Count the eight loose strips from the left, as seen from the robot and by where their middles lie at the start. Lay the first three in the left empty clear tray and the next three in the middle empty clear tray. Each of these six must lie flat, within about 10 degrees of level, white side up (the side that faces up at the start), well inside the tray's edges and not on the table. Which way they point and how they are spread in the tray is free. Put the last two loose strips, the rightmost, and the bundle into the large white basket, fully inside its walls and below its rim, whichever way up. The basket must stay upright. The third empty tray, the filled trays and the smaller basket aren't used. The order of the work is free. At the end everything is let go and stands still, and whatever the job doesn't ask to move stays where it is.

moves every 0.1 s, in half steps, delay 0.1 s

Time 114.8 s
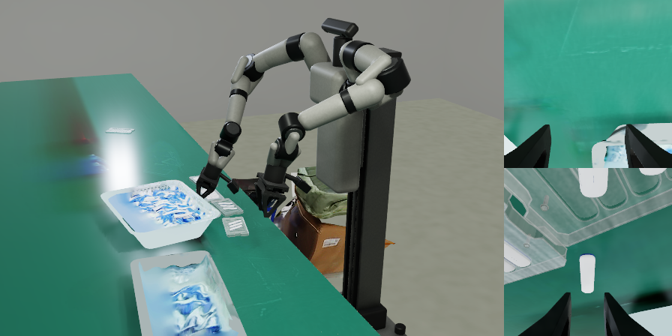C522 R455714723457590504491500400021e501611786 L509682620475596493526499403047e591586622

hold
hold
hold
R497508501
R497514503
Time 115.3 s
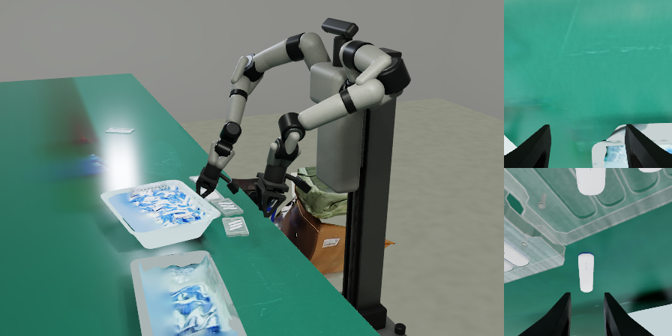C522 R455714723456590504491500400021e501611785 L509682620475596493526499403047e591586622

R497514501
R498508499
R499506497
R498508499
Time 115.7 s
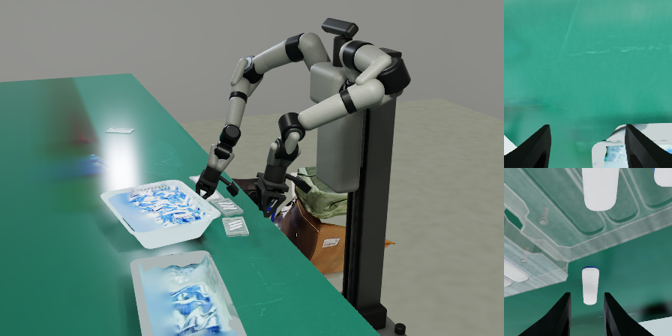C522 R455717724457590504491500400021e501613785 L509682620475596493526499403047e591586622

R501506498
R501506498
R501506498
R501506498
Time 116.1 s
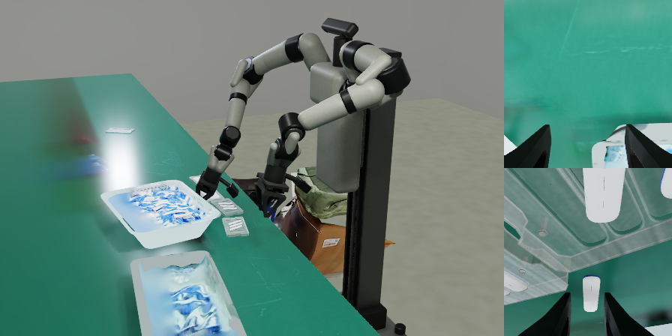C522 R455718724457590504491500400022e501613784 L509682620475596493526499403047e591586622

R500504500
R500504500
R500504500
R500506500
R502506501
R502506501
R500504500
hold
R502502501
R502504501500500500495
R500502500500500500495
R500502500500500500495
R503500499500500500495
R503500499500500500495
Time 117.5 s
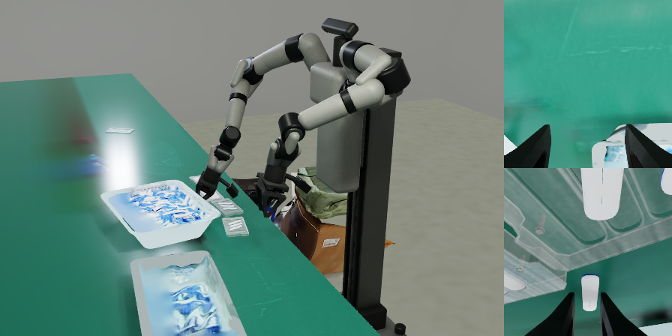C522 R454718724456590504491500400015e501614784 L509682620475596493526499403047e591586622

R501498498500500500495
R501498498500500500495
R501498498500500500495
R501498498500500500495
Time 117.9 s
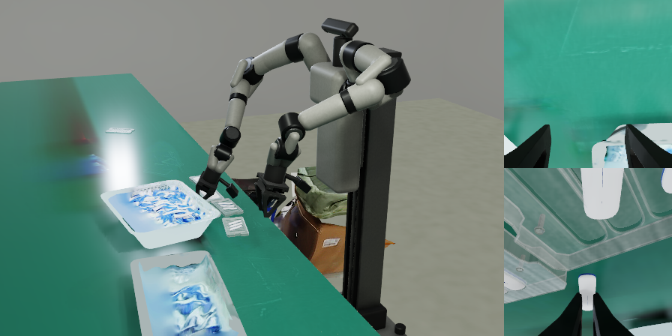C522 R454718724456590504491500400007e501614784 L509682620475596493526499403047e591586622

R501498498500500500495
R501498498500500500495
R500486500500500500507
R500474500
R503442499
